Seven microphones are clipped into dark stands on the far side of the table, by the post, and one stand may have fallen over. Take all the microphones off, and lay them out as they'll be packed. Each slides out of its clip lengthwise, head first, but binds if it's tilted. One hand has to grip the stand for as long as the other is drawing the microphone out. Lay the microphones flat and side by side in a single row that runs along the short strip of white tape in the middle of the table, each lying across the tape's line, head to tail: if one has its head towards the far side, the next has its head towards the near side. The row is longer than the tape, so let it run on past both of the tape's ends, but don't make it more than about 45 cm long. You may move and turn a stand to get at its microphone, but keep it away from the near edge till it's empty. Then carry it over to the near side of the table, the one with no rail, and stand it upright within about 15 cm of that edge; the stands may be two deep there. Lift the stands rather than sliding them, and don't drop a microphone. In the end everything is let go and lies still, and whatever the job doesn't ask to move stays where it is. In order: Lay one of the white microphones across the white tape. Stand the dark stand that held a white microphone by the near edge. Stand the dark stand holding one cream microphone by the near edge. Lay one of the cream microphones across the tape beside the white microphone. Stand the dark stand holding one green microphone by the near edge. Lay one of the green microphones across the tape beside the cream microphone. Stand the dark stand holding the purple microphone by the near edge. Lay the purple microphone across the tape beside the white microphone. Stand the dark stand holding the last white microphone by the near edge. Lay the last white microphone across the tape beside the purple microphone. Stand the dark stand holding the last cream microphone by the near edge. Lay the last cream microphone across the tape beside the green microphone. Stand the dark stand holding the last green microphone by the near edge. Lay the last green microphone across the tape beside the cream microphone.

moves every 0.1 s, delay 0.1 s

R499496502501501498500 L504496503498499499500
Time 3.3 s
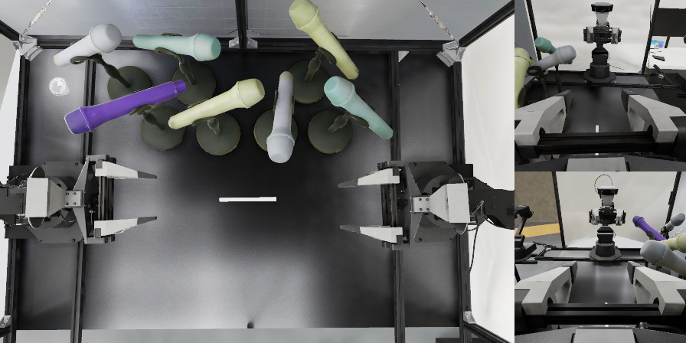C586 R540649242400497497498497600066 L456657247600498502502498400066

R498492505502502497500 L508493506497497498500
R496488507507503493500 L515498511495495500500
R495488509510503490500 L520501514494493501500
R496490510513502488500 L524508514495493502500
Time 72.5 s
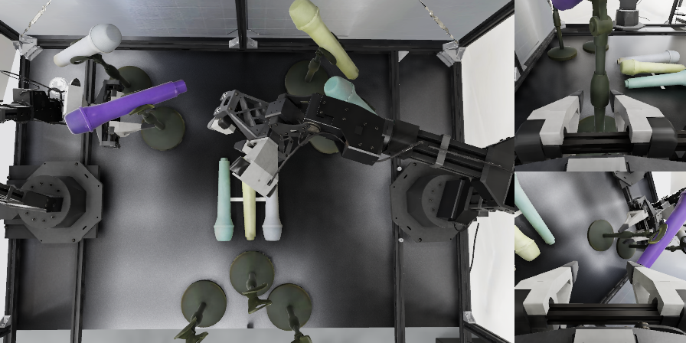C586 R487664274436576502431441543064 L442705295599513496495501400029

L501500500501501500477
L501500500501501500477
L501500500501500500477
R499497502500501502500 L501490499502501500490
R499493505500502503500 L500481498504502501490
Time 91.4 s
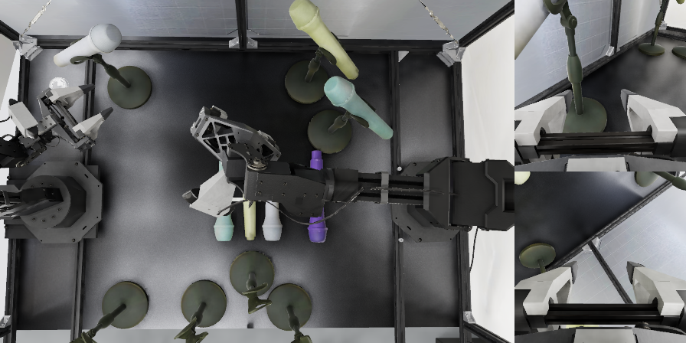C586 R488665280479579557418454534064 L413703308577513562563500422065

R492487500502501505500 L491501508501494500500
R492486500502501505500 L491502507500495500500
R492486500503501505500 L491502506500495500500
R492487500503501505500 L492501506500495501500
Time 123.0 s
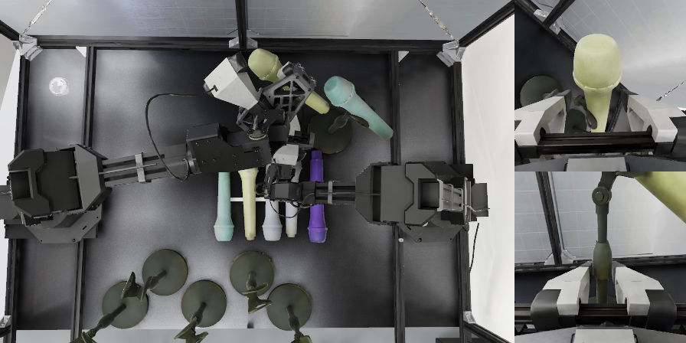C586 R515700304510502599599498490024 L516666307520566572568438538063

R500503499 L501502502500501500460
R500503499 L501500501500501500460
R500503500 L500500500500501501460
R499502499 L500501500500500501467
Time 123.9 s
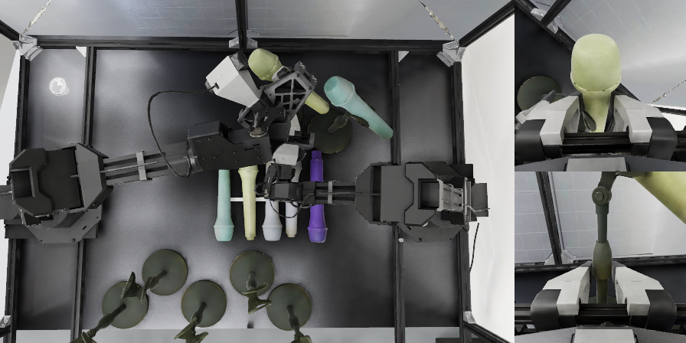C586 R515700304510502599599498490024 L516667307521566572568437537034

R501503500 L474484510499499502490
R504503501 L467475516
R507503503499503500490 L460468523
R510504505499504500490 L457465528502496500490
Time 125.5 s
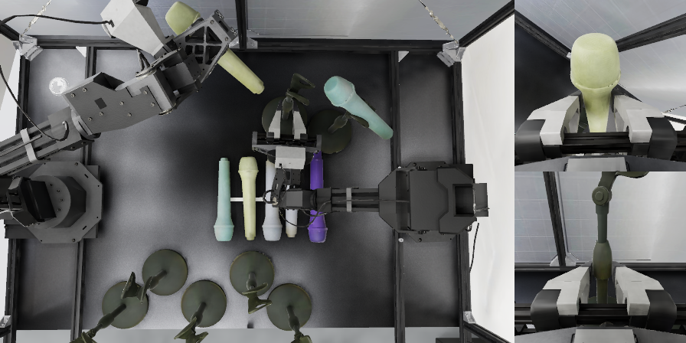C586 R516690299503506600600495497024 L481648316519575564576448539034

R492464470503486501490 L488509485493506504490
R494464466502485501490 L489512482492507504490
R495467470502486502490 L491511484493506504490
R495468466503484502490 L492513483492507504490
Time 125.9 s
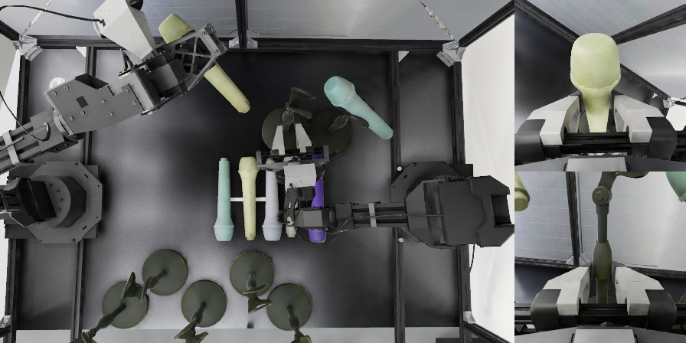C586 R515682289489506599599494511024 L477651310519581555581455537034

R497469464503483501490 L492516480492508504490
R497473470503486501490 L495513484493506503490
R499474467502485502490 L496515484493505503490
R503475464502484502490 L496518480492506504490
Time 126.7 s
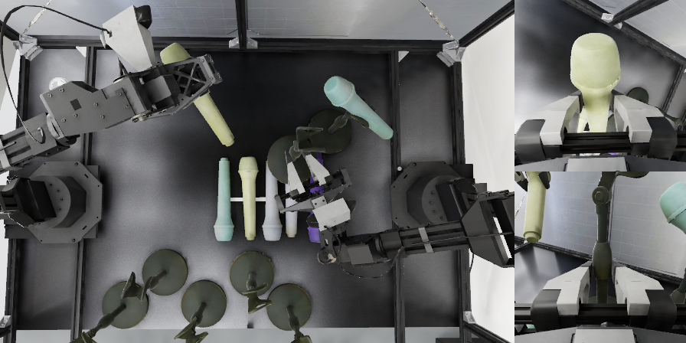C586 R519673269460506592591493540024 L473661300519591538589468532034

R513486456502480503490 L499524475491507504490
R516489459502481503490 L499525475491507504490
R518490461501482503490 L498526474490507504490
R520492461501482503490 L498524474490506503490
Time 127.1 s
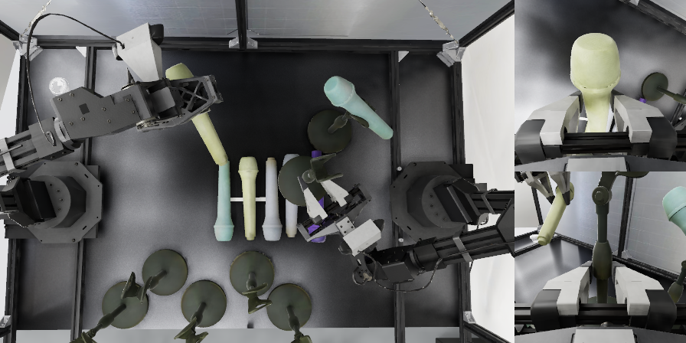C586 R526671255442506581581494558024 L472669292516595527593476527034

R520493460502481503490 L499525473490506503490
R520494462502482503490 L499524474490506503490
R519495462502482503490 L499524474490507503490
R519496461501481503490 L499525473490507503490
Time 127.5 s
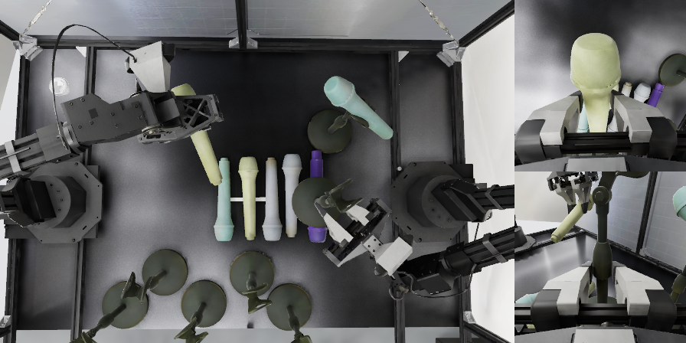C586 R534672243427506568568495573024 L471677284514598515596482522034

R516496466501483503490 L499523476491506503490
R515497466501483503490 L499524476491505504490
R516498465501482503490 L499526476491506504490
R516499460501480502490 L499528474490506504490
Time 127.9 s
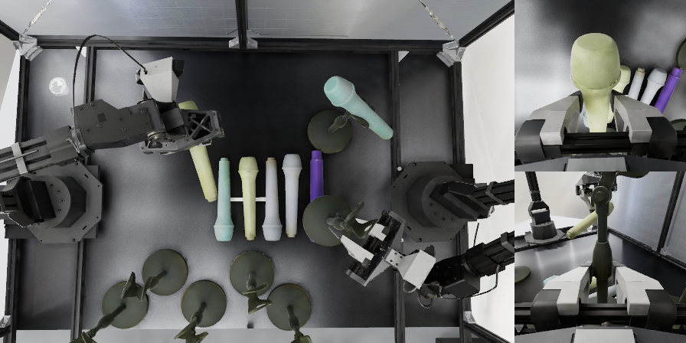C586 R541673232415505553552497585024 L471683277512599505598487517034

R516500458501479502490 L497528474490506504490
R515502460502479502490 L497527476491505504490
R514503461502479502490 L497525477492505504490
R515504461502479502490 L496525476492505503490
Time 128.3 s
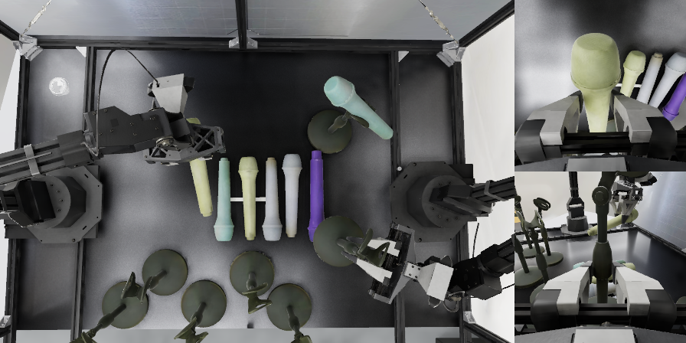C586 R548675219405505532532497595024 L470691270509599494599492511034

R517505459502478502490 L496527475491505504490
R518507458502477502490 L496528474491505504490
R518508459502476502490 L494529475492505504490
R518510460502476502490 L494529476492504504490
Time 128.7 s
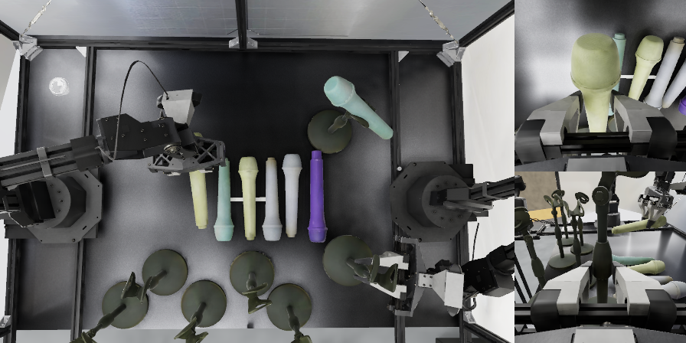C586 R554678208400505508508497600024 L469698263505599485600495505034

R518510459502476502490 L493530477492504504490
R519511460502476502490 L493531480493503503490
R520512460502476502490 L494532482494503503490
R520514460502476503490 L495532486495502503490
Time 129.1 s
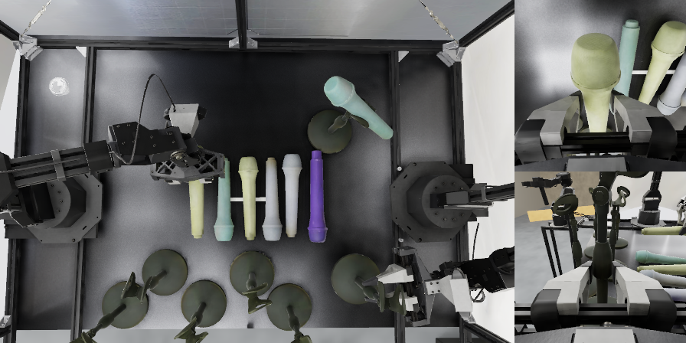C586 R560682196402505482482498598024 L467707257502598478600498500034

R520515461502476503490 L495534489496501503490
R518518465501479503490 L496534492497500502490
R515520471501482503490 L497532494
R513518476501485503490 L497529494
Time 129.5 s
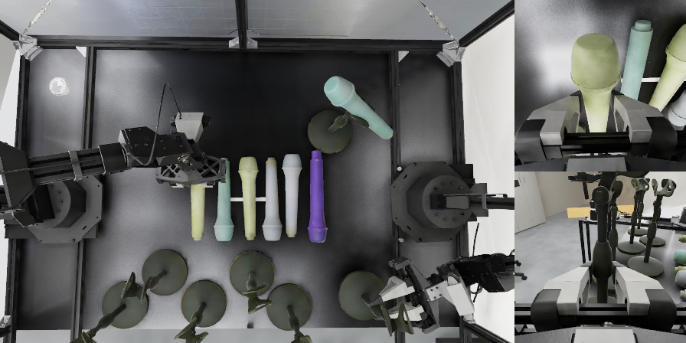C586 R566689186409505459459499591024 L466718255501597475600499498034

R511514481500488503490 L497524494
R508507487500492503490 L497516494
R505507493501496503490 L498512495
R503508495500498502490 L498511495
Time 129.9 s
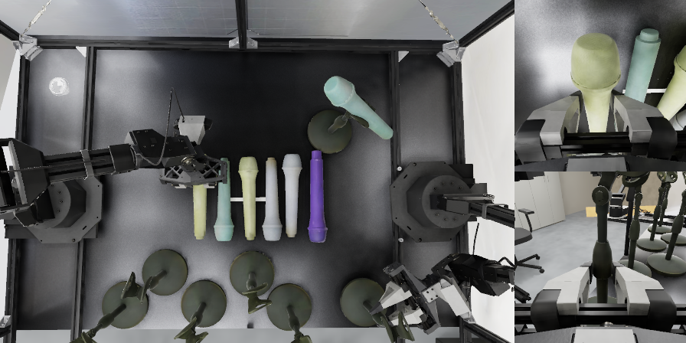C586 R569695181414504449449498586024 L467724255501597475600499498034

R503508495 L498510496
R503505494 L498509495
R503505494 L498509495
R503504494 L498509496500500501490
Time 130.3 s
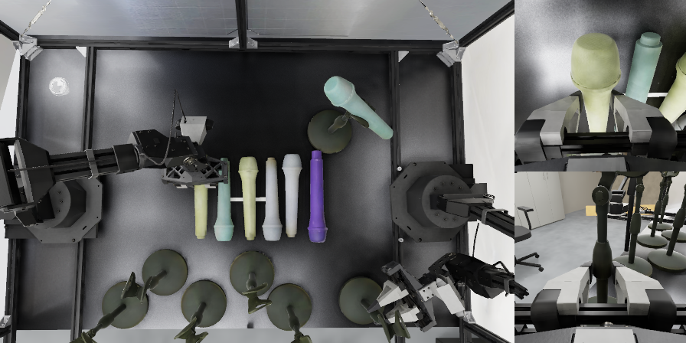C586 R569698181414505449449498586024 L467726255500597475600499498034

R503504495 L499508496
R503504496 L498508495
R503503496 L497506495
R503502496 L496505494
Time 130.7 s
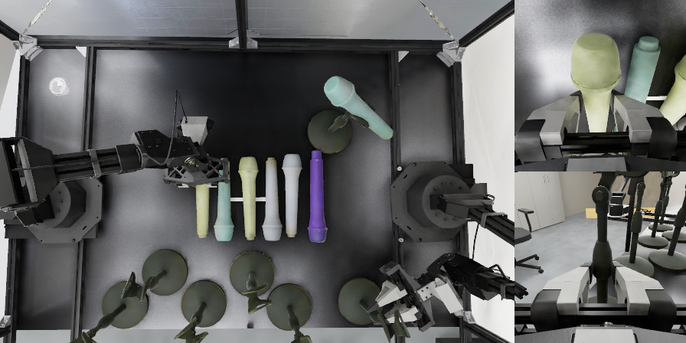C586 R569700180414502449449498586024 L468728256501597476600498498034

R503502497 L495505494
R503502497 L495505494
R503502497 L496505495
R502502497 L497504495
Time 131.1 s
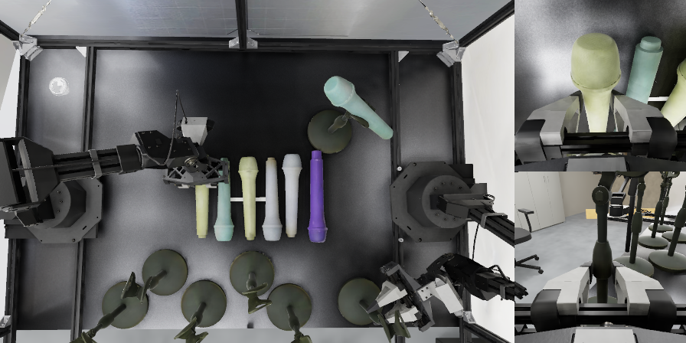C586 R569700180414502449449497586024 L467728255501597476600499498034

R503502497 L498502497
R502502497 L498502497
R502502497 L499501498
R502502497 L499501498
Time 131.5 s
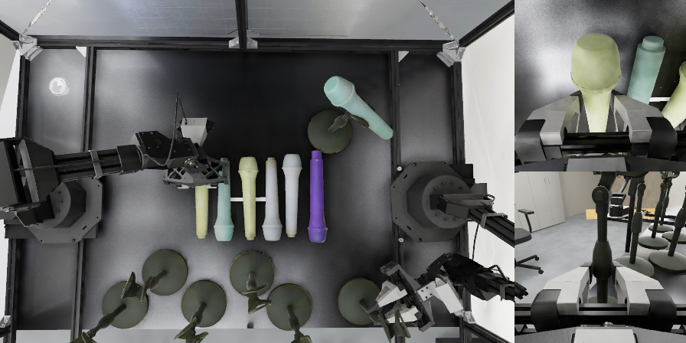C586 R569700180414502449449497586024 L467729255501597475600499498034

R502502498 L499501498
R502502498 L499501498
R502501497
R503502497
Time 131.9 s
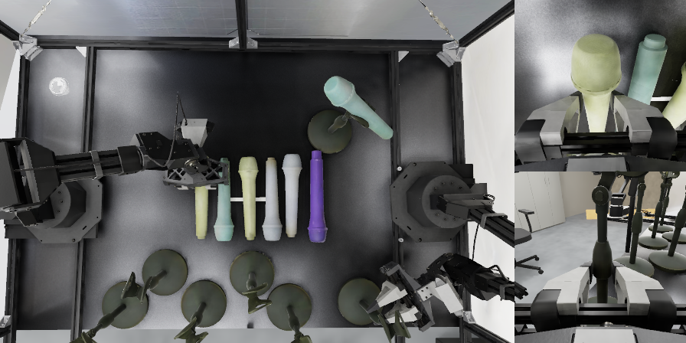C586 R569700180414502449449497586024 L467729255500597475600499498034

R502502498
R502501497500498499523 L500501500500499500516
R502502498500498499523 L499500500500499500516
R502501499501499499519 L500500500500500500514
L502498503
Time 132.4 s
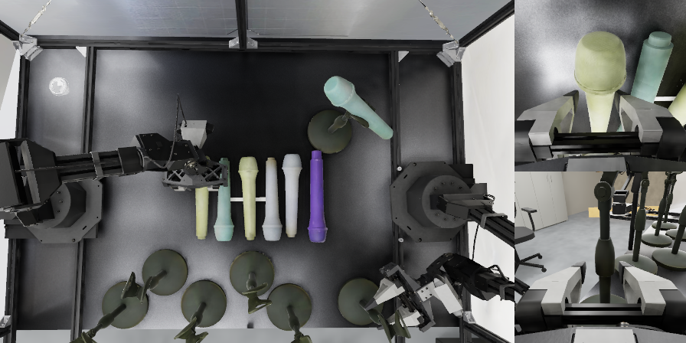C586 R569701179415503448447499585044 L466729254499597475600500497048

R500498501 L501498504
R499497501 L502498504
R500497501 L502498504
R504497505 L505492504
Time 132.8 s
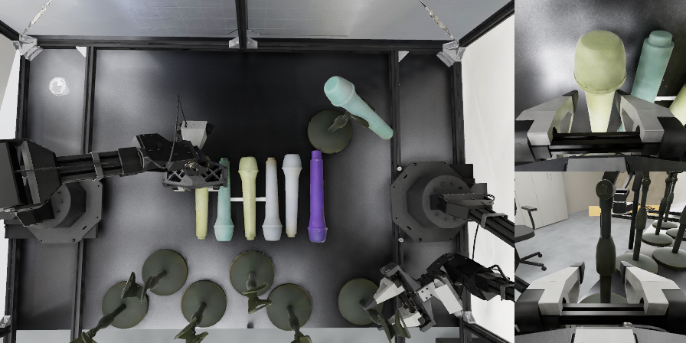C586 R570701179415504447447498585046 L466729254499597475600500497048

R508498510 L506486504501500499500
R514498511501499500500 L506481503
R517498512 L506480503
R523497519 L505474502
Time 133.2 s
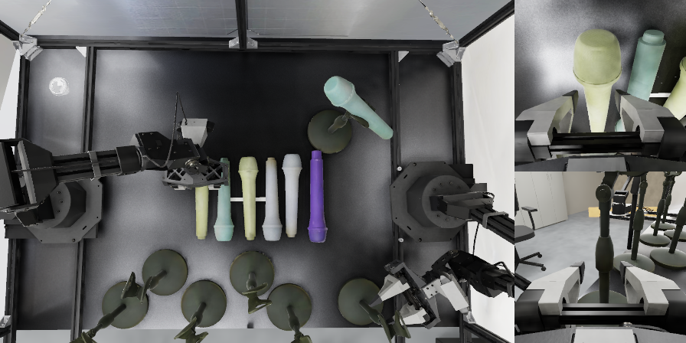C586 R573700182415503447447497585046 L467726254499597475600500498048

R528497524501502499500 L503469502
R521498520 L503475502
R508496523499508499500 L503475502
R495494530498515499500 L503472502
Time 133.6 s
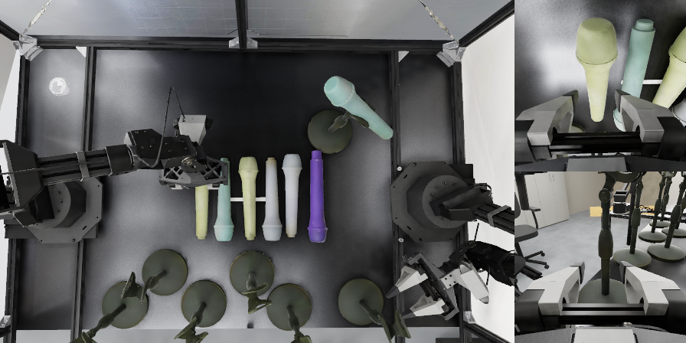C586 R582698187415504448448498586046 L467718254499597475600500497048

R489494529496518499500 L504468504500499497500
R486494524495518499500 L505467505500498497500
R481494526495520499519 L509464510499497495517
R477494530496523499519 L511463512498497494517
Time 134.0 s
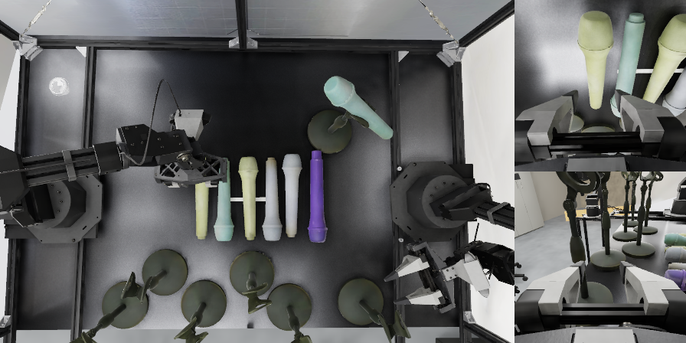C586 R578696196406502466466503594050 L468709255501597474600499499052

R477495533496524499511 L513465517498497493510
R477496535497523499500 L513468519498497493500
R479496536498522500500 L514472519498497493500
R480496538499522500500 L514474520498497493500
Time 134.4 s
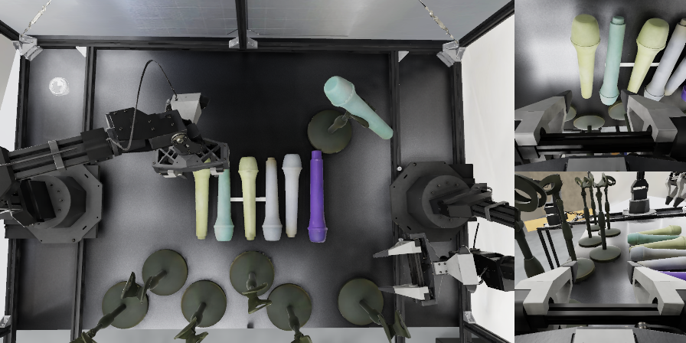C586 R569694206400503493493508599064 L471699261507596472600493503065

R482497538501521500500 L513475519498498493500
R484498536502519501500 L512478519498498493500
R485500538504518501500 L512479519498498493500
R484501540505518500500 L512479521497498492500
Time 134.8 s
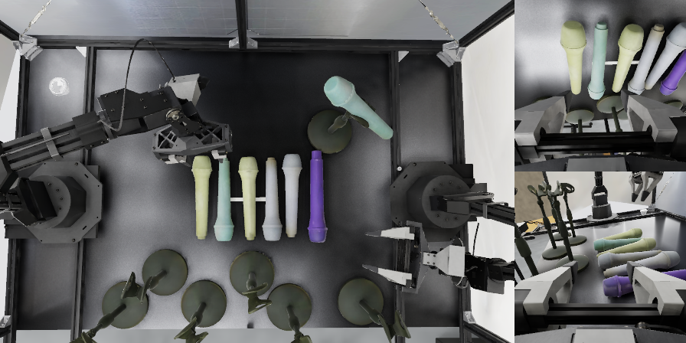C586 R563693218402502518518508598064 L475691268515594470599486507065

R487502535505515500500 L511481518498498493500
R489503533504515499500 L510481519497498493500
R490504534504517498500 L510479519497499493500
R490506537502520497500 L511478521497500492500
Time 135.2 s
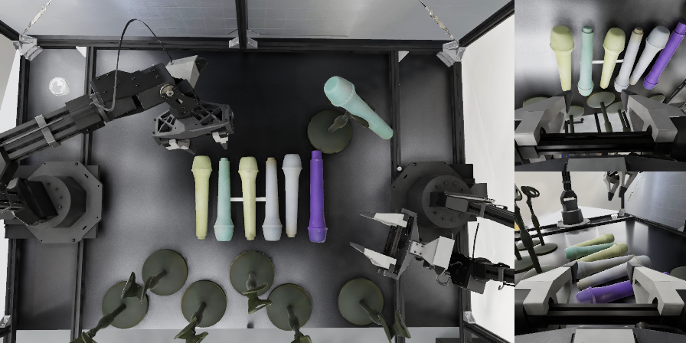C586 R558693229407502537537505593064 L478684274523592467597479510065

R491507536500520497500 L510477521497500492500
R493507536500520497500 L510477521497501492500
R495507538500521497500 L510477522497501492500
R496506539500522498500 L510478521497501492500
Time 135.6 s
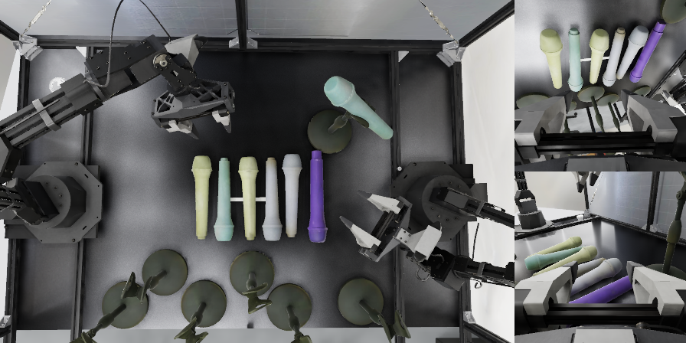C586 R554694242419504559559504581064 L480677281530588463595472511065

R497505538501522499500 L509478521497500492500
R498505538501521499500 L510478521497500491500
R499505539502521499500 L510479520497500491500
R499504525502513499500 L507484514498500493500
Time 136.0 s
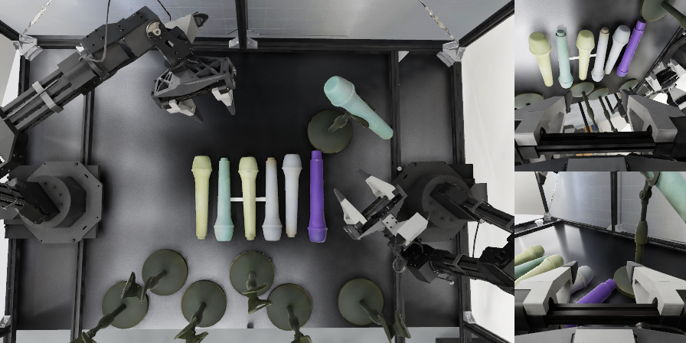C586 R552696256438505578578503562064 L483671288537584460593465513065

R500504522502511499500 L506485512498500494500
R500504521502511499500 L507486511498501493500
R501505523502512499500 L506487512499501493500
R501504517502508499500 L505489510499500494500
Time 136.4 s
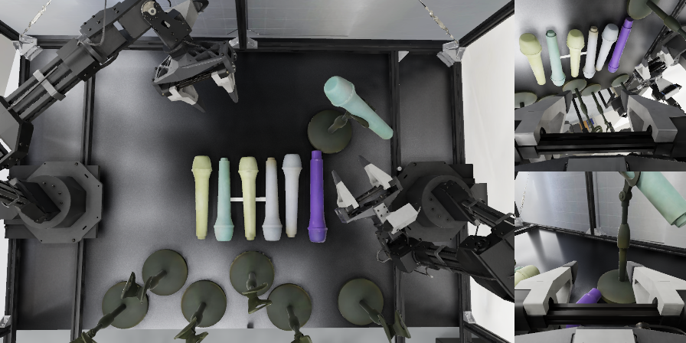C586 R552697265451504587587502549064 L485667293542580457590460515065

R501504512501506499500 L504491507499500495500
R502504511501505499500 L504491506500500496500
R502504510501505499500 L504493505500500496500
R501503509501504499500 L504492504500500496500
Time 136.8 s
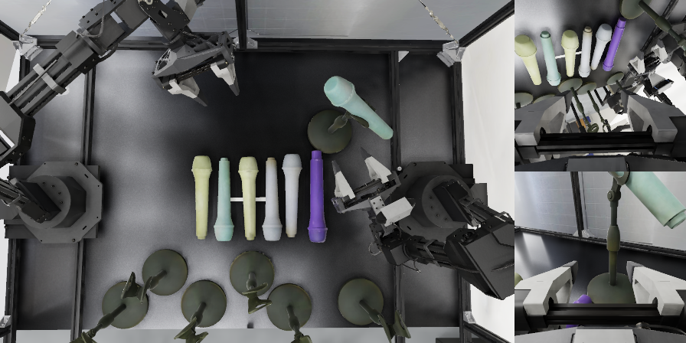C586 R553698269458503591591500542064 L485666295545578456589457516065

R501503509501504499500 L504493504500500496500
R501504509501504499500 L504493505500500496500
R502504510501504499500 L503492505500500496500
R501503507501503499500 L503493505500500497500
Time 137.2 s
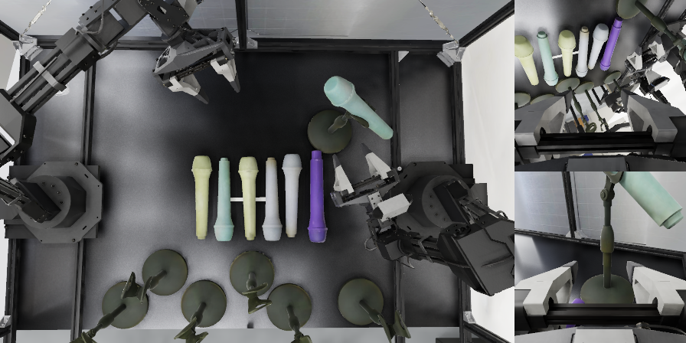C586 R553698272462503593593499538064 L486665296547576456588455517065

R501502504 L503494502
R500502502 L502494502
R500502501 L502494501
R499502501 L502494501
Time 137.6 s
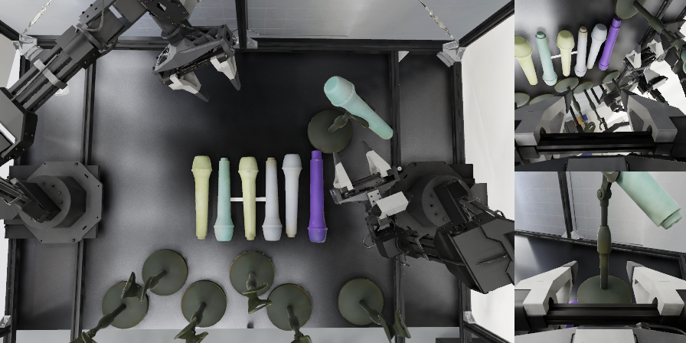C586 R553699274464502593593498536064 L486664297548576455588455517065

R499502501 L501496501
hold
hold
hold
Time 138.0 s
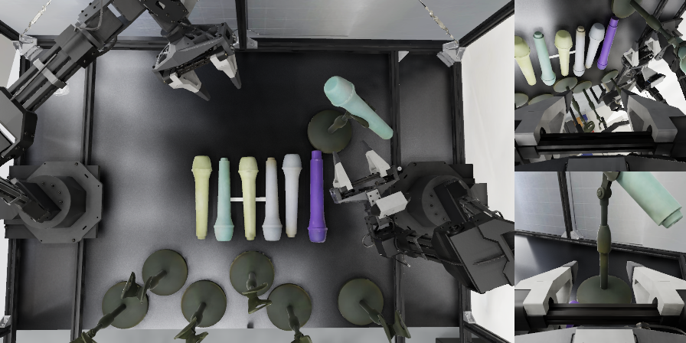C586 R553699274464502593593498536064 L486663297549575456587454517065

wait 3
R499500513499501499500
R499500525
R493500531
R488498529500501501500
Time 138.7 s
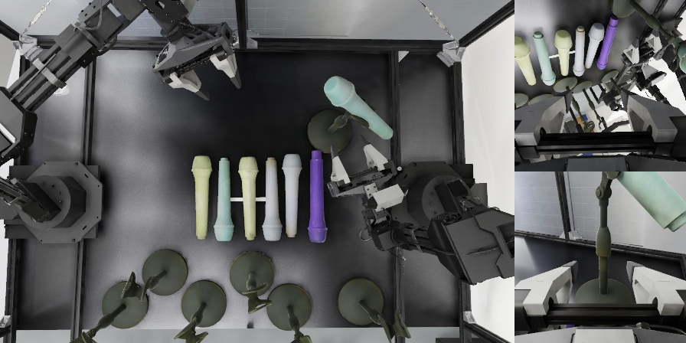C586 R552699279465503594594498535064 L486663297549575456587453517065

R485497523500499502482
R485497519500498502482
R489498514500498500490
R493498511
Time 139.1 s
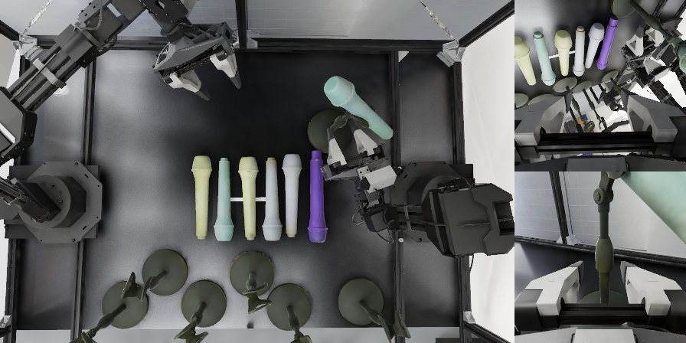C586 R548699288465503594594500535048 L486663297549575456587453517065

R496499507
R497499505
R497499502500499500460
R498498501500500500460
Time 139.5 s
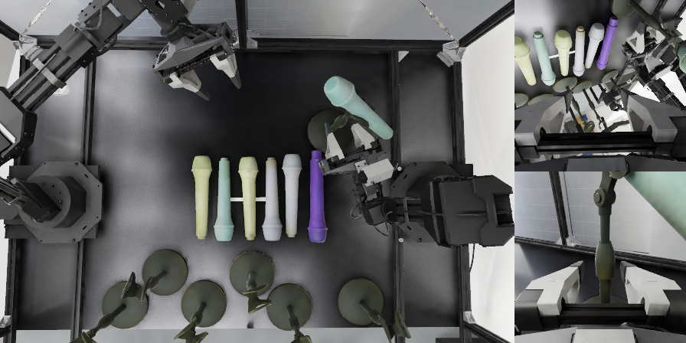C586 R547699291465503594594499535041 L486663297549575456587453517065

R498499499500500500467
R498499498500499500476
R498499498500499500476
R499499499500499500476
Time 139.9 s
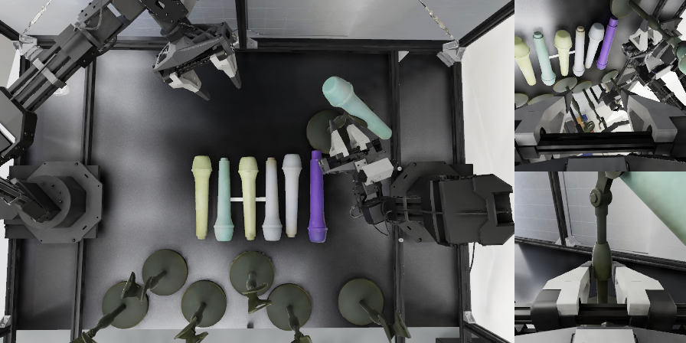C586 R547699291465503594594499535024 L486663297549575456587453517065

R503492499499500500490 L501497500500501499500
R507484499499500499490 L501492501500501497500
R507476504500499499490 L501492502500501497500
R506474508500498499490 L500494502
R506476520501496498490 L501494500500501498500
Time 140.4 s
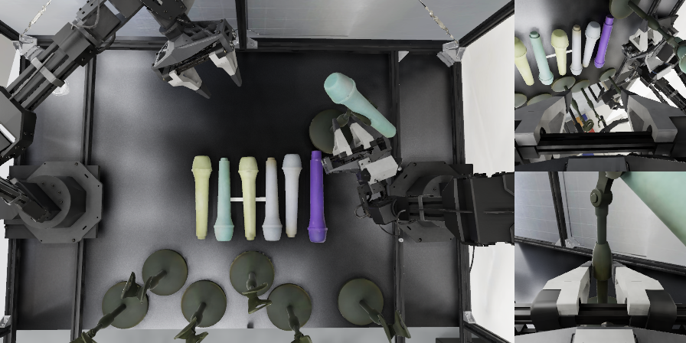C586 R548695291464505593593497536024 L487661298551574456586451516065

R508477530501495498490 L500495500
R506481534500492499490 L501495501500502498500
R501483532500489502490 L501494502499502498500
R491479528502486503490 L501495501499502498500
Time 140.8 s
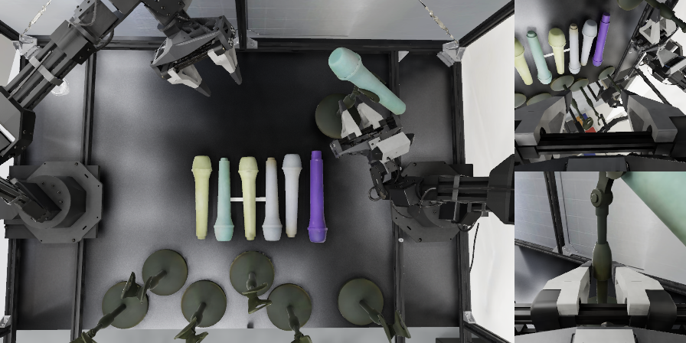C586 R550688301458507590590496542024 L487659298552573455585449514065

R482473525504484504490 L501496502
R483477515504488504490 L501498501
R480477510504486504490 L502498501499502499500
R474477506504481503490 L503496501499502498500
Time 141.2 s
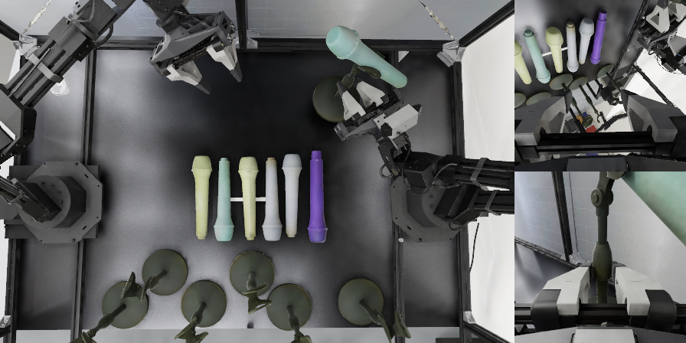C586 R548684309445506583583496556024 L487656299552572454584447513065

R469478502504478502490 L503494501499502497500
R467480499504478501490 L503494501499503497500
R463481492504477501490 L503493501499503497500
R461481488504476502490 L503494500499503498500
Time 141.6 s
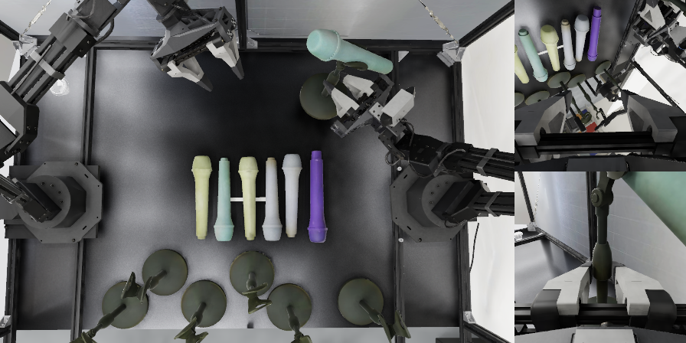C586 R539681309425506566566497575024 L488654299554570453582444511065

R462481486503477502490 L504495499499503497500
R462483485503478502490 L505497498499504498500
R462483483503478503490 L505499498498504498500
R462481483504478504490 L505499497498504498500
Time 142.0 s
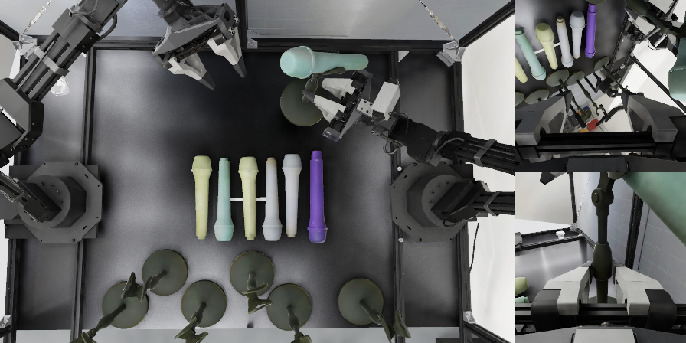C586 R528677303410505543543496590024 L489652299554568450581442509065

R465485486504478504490 L506501496498504498500
R468489488503478504490 L506502495498504498500
R472496490502478503490 L507507493498503499500
R474503490502478503490 L508511492498502500500
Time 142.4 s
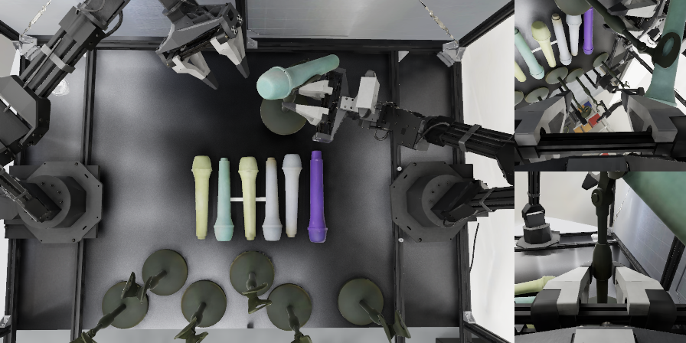C586 R517676297401503516516496599024 L491652299554566447580440507065

R475508490501478502490 L507512491
R475509489500478502490 L505513491498501502500
R477511489500479502490 L504511491
R478512489500480502490 L504509491
